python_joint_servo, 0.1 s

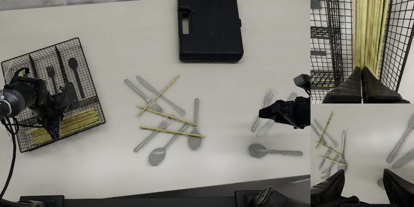R joints -38 85 -44 36 67 -49, 234 -331 145, 24 49 -84, -5 -85 -52, 59. L joints -7 99 -46 2 43 61, 263 272 51, 0 3 -100, -94 -34 -1, 4. Camera -2 0 849, 37 -3 -93, -3 -100 2
right.servo_j([-0.656, 1.477, -0.771, 0.620, 1.173, -0.857])
right.gripper.move(0.059)
left.servo_j([-0.119, 1.733, -0.799, 0.040, 0.744, 1.068])
left.gripper.move(0.004)

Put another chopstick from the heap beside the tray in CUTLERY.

right.gripper.move(0.060)
left.servo_j([-0.117, 1.796, -0.767, 0.045, 0.658, 1.073])
left.gripper.move(0.000)
